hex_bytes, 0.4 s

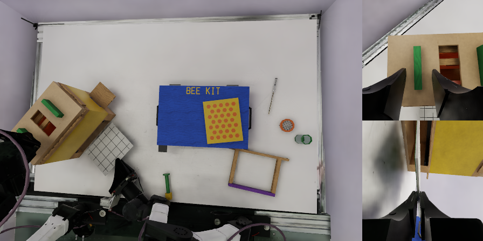R -352 845 -111, -71 9 70, -8 -100 4, 3. L -539 601 -20, -63 51 59, 68 0 73, 40. Camera 896, -13 99 5, 99 13 0

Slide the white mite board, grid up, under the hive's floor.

7FE80C80580C7F980CFFF7FF7FE8028008008009B8
